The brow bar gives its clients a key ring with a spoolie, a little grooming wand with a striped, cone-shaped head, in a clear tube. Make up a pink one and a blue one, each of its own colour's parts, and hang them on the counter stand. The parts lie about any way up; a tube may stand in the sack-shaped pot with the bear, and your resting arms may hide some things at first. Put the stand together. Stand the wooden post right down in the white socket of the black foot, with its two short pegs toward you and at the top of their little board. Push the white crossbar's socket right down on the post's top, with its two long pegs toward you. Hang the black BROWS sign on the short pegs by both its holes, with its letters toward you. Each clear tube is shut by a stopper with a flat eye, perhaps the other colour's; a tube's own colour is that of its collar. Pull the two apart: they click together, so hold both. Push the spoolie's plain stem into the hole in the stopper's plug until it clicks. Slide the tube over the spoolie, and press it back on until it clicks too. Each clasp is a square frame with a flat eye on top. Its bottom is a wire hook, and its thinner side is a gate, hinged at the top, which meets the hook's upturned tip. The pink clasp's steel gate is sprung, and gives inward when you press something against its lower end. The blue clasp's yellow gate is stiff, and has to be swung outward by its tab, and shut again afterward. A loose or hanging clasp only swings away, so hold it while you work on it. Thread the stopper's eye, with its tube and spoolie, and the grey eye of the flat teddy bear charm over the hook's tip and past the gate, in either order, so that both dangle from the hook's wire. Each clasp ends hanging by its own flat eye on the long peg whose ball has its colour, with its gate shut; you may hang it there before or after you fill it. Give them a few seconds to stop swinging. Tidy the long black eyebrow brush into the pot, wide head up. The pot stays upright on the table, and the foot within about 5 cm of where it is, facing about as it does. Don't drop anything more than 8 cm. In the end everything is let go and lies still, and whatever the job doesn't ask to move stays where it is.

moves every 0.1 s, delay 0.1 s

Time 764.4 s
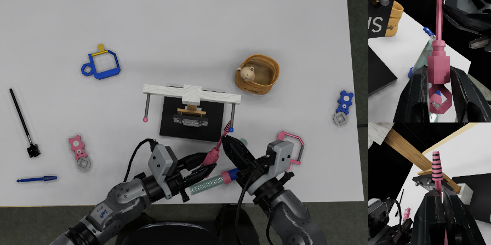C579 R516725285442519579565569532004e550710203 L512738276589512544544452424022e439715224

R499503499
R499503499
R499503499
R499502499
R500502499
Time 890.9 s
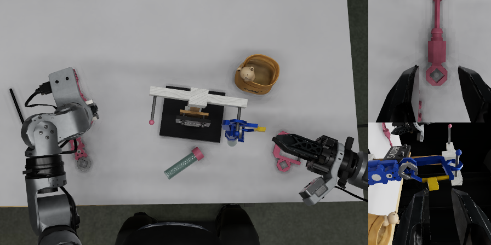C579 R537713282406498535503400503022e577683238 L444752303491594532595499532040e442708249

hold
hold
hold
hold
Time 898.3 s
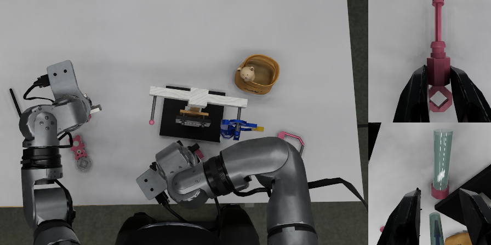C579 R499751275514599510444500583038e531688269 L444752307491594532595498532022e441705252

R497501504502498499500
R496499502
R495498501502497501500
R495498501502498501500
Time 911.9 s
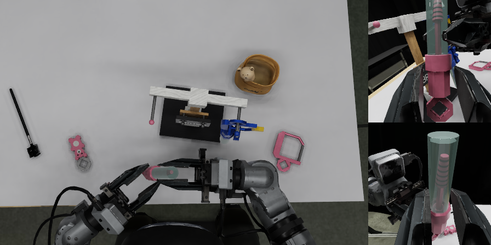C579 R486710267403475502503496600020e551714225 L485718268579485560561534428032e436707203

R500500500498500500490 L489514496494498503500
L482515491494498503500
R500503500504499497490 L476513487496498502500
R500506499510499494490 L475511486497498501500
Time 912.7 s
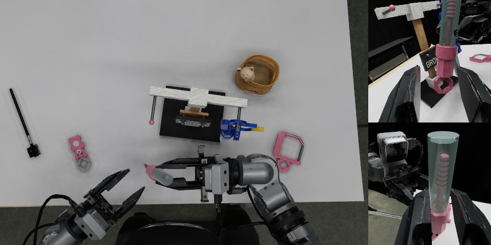C579 R485716266400494492495470595020e552714229 L475722270573490567568525431038e433705203

R500523500531495479490 L472520564471476495500
R500523501531495479490 L472522565470475494500e499509521
R499522502532496479490 L472522561468476494500e499510526
R499520502532495480490 L473522556466477493500
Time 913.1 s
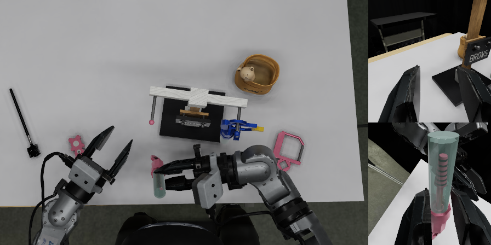C579 R484724265403523488477442578020e553713232 L468725293552507585586499448038e431706210

R498518503533495481490 L481518532463486492500
R498516505533495481490 L489514512461493489500
R497513506534494483490 L500506485462503486500
R496510508534494484490 L509498470465508484500
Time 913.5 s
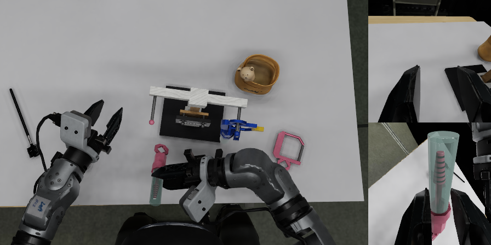C579 R484731266412547495457425550020e553712234 L464728300546536581588469464038e428705218

R495507509535493486490 L514492458468513482500
R494504510535493487490 L517489453469515481500
R493501512536492488490 L514489459475513484500
R493500513536492489490 L511490467481510488500e495491499
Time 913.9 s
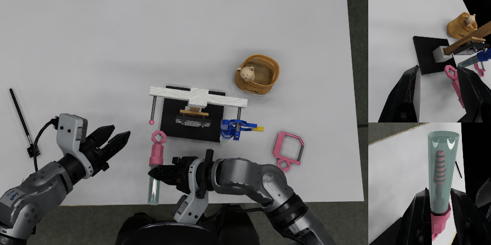C579 R482733268421560510441420514020e552712235 L471725285566549557573439467038e423698218

R493499514536492489490e492502503 L505494482489505493500e500500499
R492499513536492489490e493503502 L499497492495502498500
R492498514536492489490 L495500499
R493499514536492489490 L494501501
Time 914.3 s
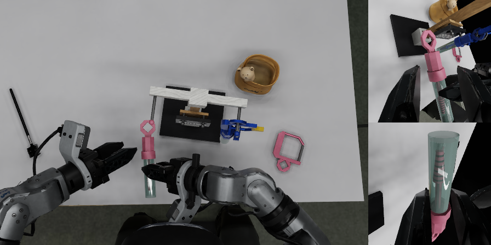C579 R480734272427563527431432475020e550713236 L473723281572548550567432469038e422697218

R494498512530493491490 L495501500
R494497509524495493490 L495501501
R496496506514497497490 L496501501
R498496505507499500490e503498505 L497501501
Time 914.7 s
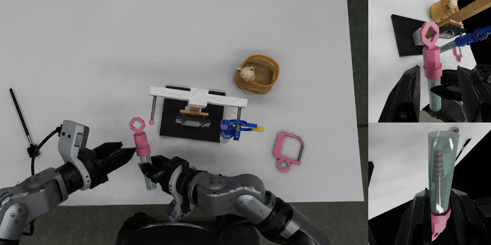C579 R478735274431561539428449453020e550713237 L472723281572549549567432470038e422697218

R499495504503500501490 L498500501
R499496504
R498496502
R499496503
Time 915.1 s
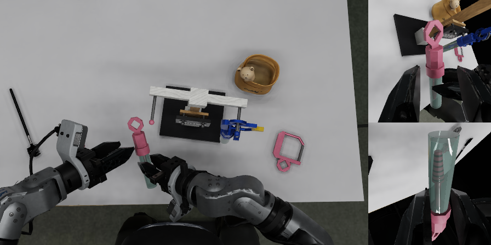C579 R478735275431560540429450451020e551712237 L472723281571550549568433470038e422697218

R499497503
R500498502
hold
hold
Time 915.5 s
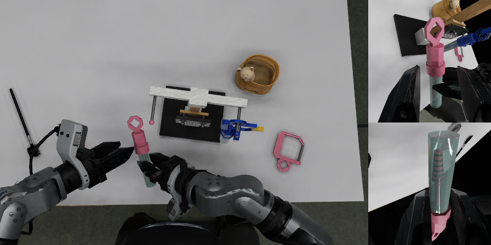C579 R478734275430559541429450451020e550712238 L472723281571550549568433470038e422697219

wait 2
L505504504499500499500
L509507508
L511510508
L509511506
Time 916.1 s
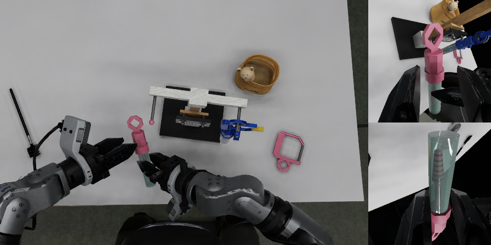C579 R478734275430559541429450451020e550712238 L474724283572549549567432470038e423698221

L506509504498499500500
L505507503
L505507503
L507506503e508512504
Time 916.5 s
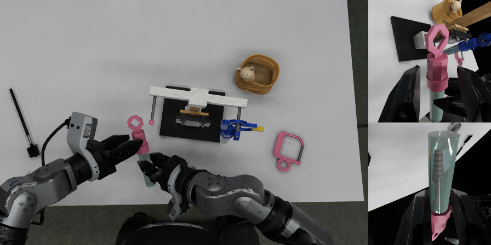C579 R478734275430559541429450451020e551712238 L476726285572549549567431471038e424701223

L507506504e509513504
L506506502
L502504502
L501503500
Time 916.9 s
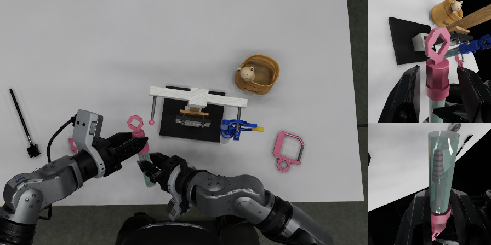C579 R478734275430559541429450451020e551712238 L478728286572549549567431471038e426704224

L502502499500501500463
L502502499500501500463
L502501499500501500476
L502502499499500500479
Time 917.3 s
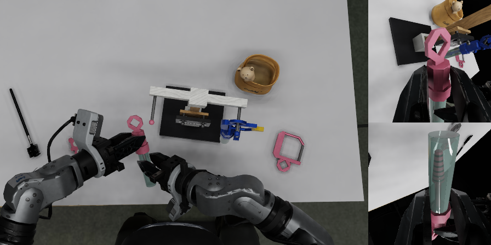C579 R478734275430559541429450451020e551712238 L478728286572549549567431471022e426704224

L501502499499500500479
L501501499499500500479
hold
hold
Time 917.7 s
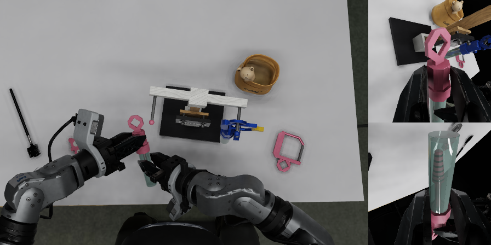C579 R478734276431559541428450451020e551712238 L478728286572549549567431471022e426704224

hold
R499500500500500500514
R500500500500500500512 L500500500
R500500500500500500510
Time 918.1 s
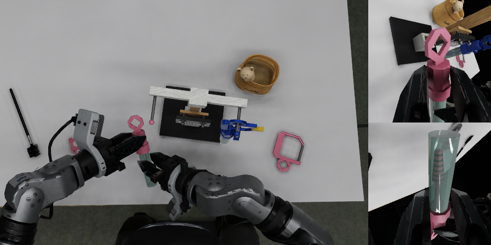C579 R478734276430559541429449451030e551712238 L478729285572551548567431472022e426704224

R502502500 L499496503
R509496496e513493503 L499496503
R515490492e520490501 L499497503
R518485486 L499498503e504505499
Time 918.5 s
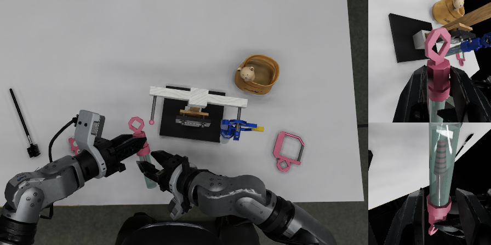C579 R481733275432560542428451451031e553711238 L478728286572550548567431472022e427704225

R515482484 L499498502e504505499
R522497491494500498500 L499500500
R525510497490501496500 L499502499
R539528500482502491500
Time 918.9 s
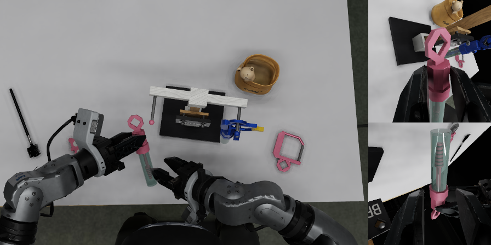C579 R488730272432562539427450453031e561706237 L478728286572549549567431472022e427705225

R550538502476504489500
R561538502478507486500
R563532503482510486500
R567524503489513484500
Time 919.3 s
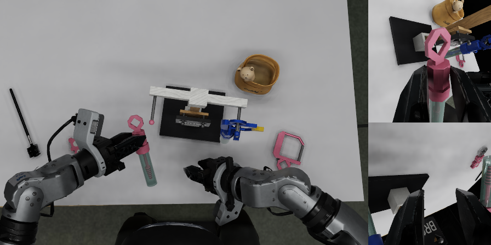C579 R507742273445579527417453470031e569699236 L478728286572550549567431472022e428705225

R570521503494515483500
R572516504499517482500 Le505505499
R573513506502518481500 Le505505499
R574510509503519480500
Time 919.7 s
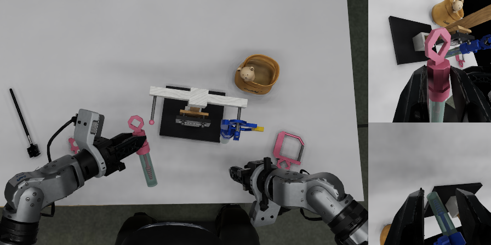C579 R530748272468590530405471488031e575692230 L478728286572549549566431472022e428706224

R575510509504519479500
R573510513499521479500
R571510516495523479500
R534505524483522488500
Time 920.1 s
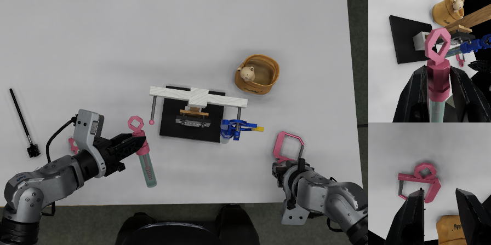C579 R554752278500594533401495513031e575689232 L478728286572550549567431472022e429706224

R499502526473521498500
R477502518470515505500
R482504506472513505500
R495504498482508502500
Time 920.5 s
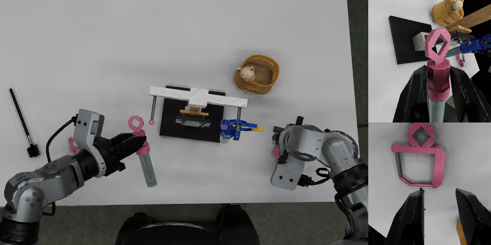C579 R547751287500600509404497528031e570692245 L478728286572550549567431472022e429707225

R501502496491505501500 Le504504500
R507501496497503499500 Le504504500
R505499500
R505499500
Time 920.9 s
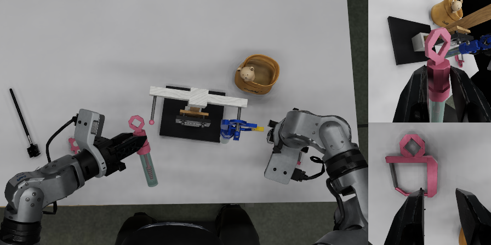C579 R546752286499600502405498531031e567693249 L478728286572549549567431471022e430707225

R505499500
R504499501
R503499501
R502499501
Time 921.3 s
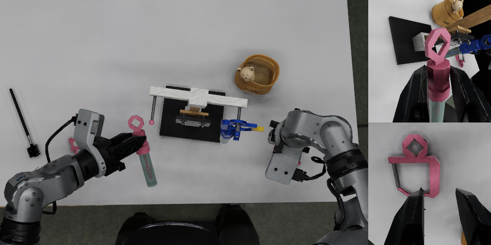C579 R547752286499600501405499533031e567693249 L478728286572550549567431471022e430707225

hold
hold
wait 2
R500507500
R501513500
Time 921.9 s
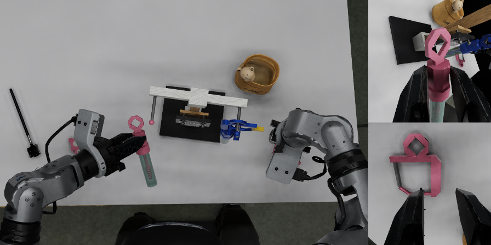C579 R547752286499600501406499533031e567693249 L478728286572550549567431472022e430708225

R501516500
R501516499
R501512498
R501510499
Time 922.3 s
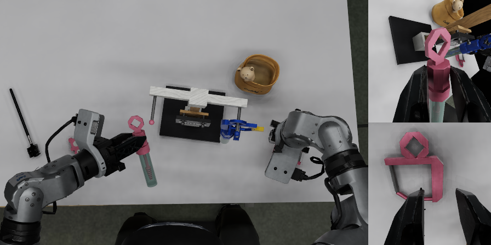C579 R548756286499600502406499534031e566694249 L478728286572550549567431472022e430708225

R499509500
R499510499
R499510499
R499508500
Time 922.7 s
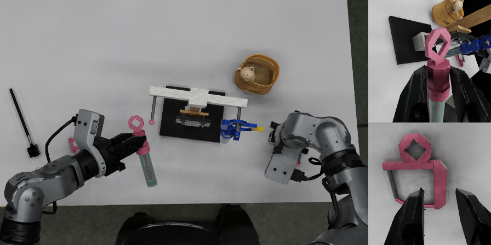C579 R548759286499600501406499534031e565695250 L478728286572550549567431472022e430708225

R499505500
R499502500
R498501500500498499469
R498501500500498499469
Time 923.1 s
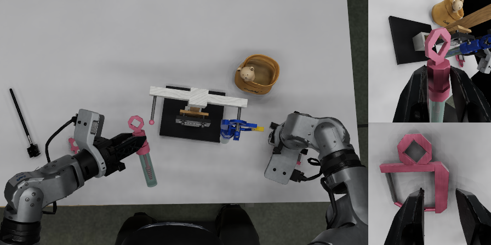C579 R548760286499600501406499534018e564695250 L478728286572550549567431472022e430708225

R498501500500498499482
R498501499500499500488
R499501499500499500488
R499501499500499500488
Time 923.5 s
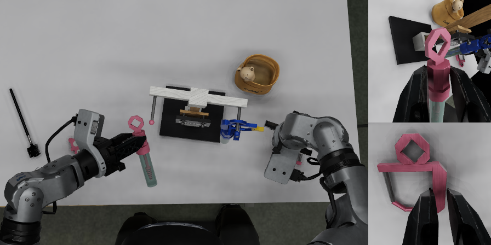C579 R548760286500600502406500533012e564695250 L478728286572550549567431472022e430707224

hold
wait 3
R500484500 L497497492505504501490
R500468500 L495495484509509502490
R496473490502501504490 L491490470517517505490
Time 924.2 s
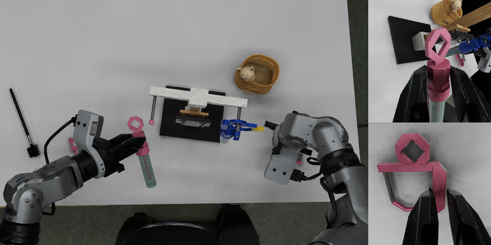C579 R548755286501600502405500532012e567695247 L477727282575547547565433463022e428705219

R491488479504502507490 L488485463523522506490
R482498463506504514490 L486483458527525507490
R474497457509506520490 L487481458528526507490
R468487468508509528490 L490483466525522506490
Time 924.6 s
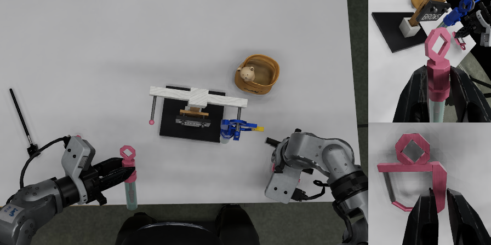C579 R544756271488599503407488536012e571694237 L472724269583542538556448435022e425699209

R463477485506511532490 L492486474521518505490
R464470500501514534490 L496491486513511503490
R464470501497514535490 L498496493506505502490
R466469504495514535490 L500499498
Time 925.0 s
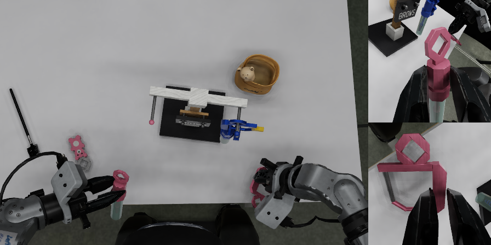C579 R530747268448585511428450549012e574694226 L470720263586538533547464419022e425694202

R468470503493514535490 L500501498
R467469503493514536490 L500501497
R468469503492514536490 L500501497
R468468504492515536490 L500501498
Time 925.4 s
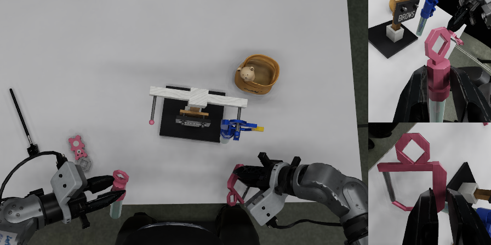C579 R519739269423562514457433561012e573697224 L470720263586538532546464419022e425694202

R469468504492515536490
R469469503492514536490
R469470502492513536490
R468470503490513535490
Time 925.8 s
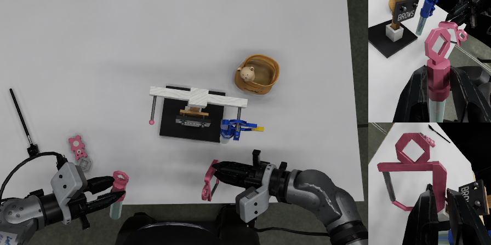C579 R508728271407528526498429571012e568703221 L470720262586539532546464419022e425694202

R467471503487513534490
R466474507481511530490
R463476508476509528490
R462481510470505522490
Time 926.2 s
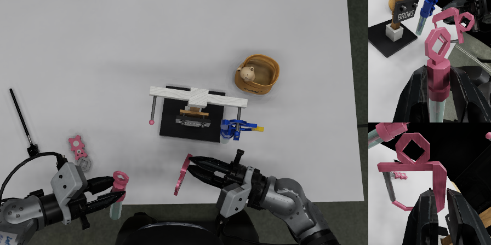C579 R496720274407499537532449580012e560709219 L470720262586539532546464419022e425694202

R462484511466502519490
R462489511464498514490
R462492510462495513490
R468495506468495510490
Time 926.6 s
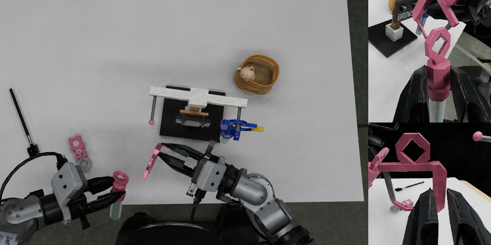C579 R483715280409498541541490591012e553713222 L470720262586539532546464419022e425694202

R475496502474495508490
R486498498485497505490
R492497496493498503490
R496496496498499502490
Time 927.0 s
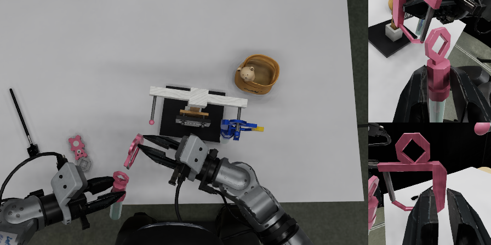C579 R478716282408502539538512591012e550715227 L470720262586539532546464419022e425694202

R497495496
R497495495500498503490
R497494496500498503490
R497495496
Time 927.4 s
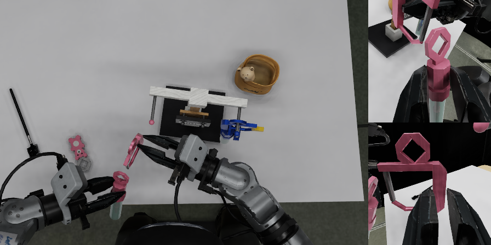C579 R478715282408501538538513592012e550715227 L470720262586539532546464419022e425694202

R498498497
R499499498
hold
hold
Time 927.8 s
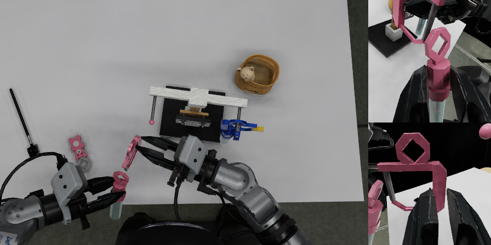C579 R477715281407500537537514592012e549715227 L470720262586539532546464419022e425694203

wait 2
L501502502499501501490
L502504503499501503490
L502505503499501503490
L502505504
L502504506
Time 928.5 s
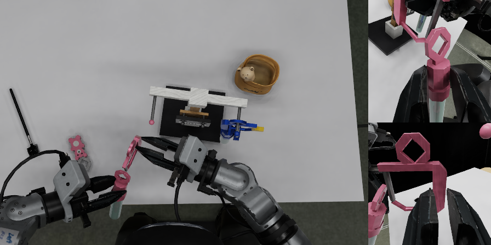C579 R477715281407500537537514592012e549715226 L471721263586541530546464419022e424694204

L501504506
L501505506
L502506507
L502505507
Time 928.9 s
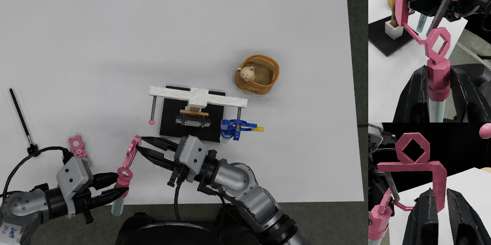C579 R477715281407500537537514592012e549715226 L472723265586541530545464419022e424695206

L501504504
L500502502
L499500502
L499499503
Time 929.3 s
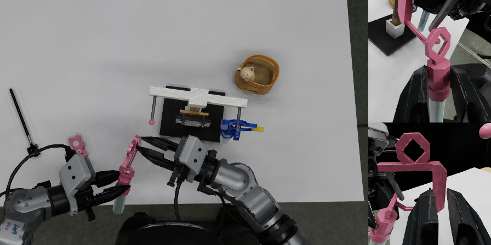C579 R477715281407500537537514592012e549715226 L472724265586542530546463419022e424696207

L500499503
L500499502
hold
hold
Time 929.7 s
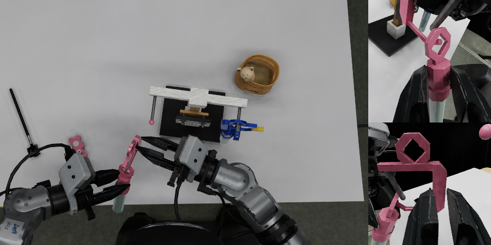C579 R477714281407500538537514592012e549715226 L472724266586542530546464419022e424697207

hold
L501501503501500499490
L502502505502499498490
L502503506502499498490
L502504505504500498490
L502505505505500498490
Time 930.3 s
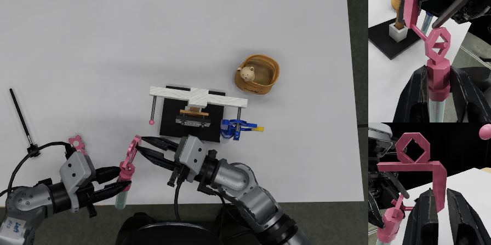C579 R477714281407500537537514592012e549715226 L473725268586539532546465418022e425698208

L503505505506501497490
L503504505507501497490
L504503506509501497490
L504503505509501497490
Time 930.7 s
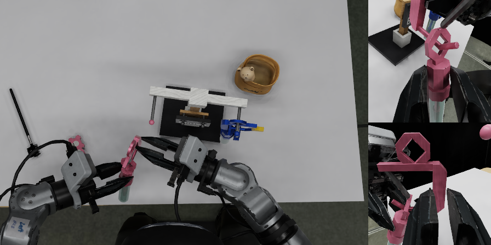C579 R477714281407500537537514592012e549715226 L473726270587532537546472416022e428702208

L504503505508502497490
L503503505507502497490
L503503505507501497490
L504504504505501498490
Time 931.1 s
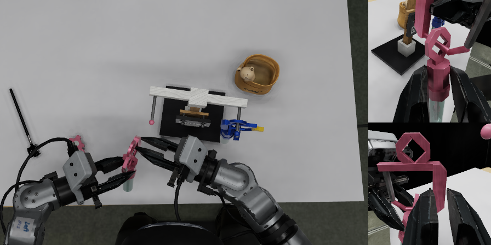C579 R477714281407500537537514592012e549715226 L474727273589526539544477413022e430705209

L504503504504501498490
L505503504503502499490
L505503504503502498490
L505503505504501498490
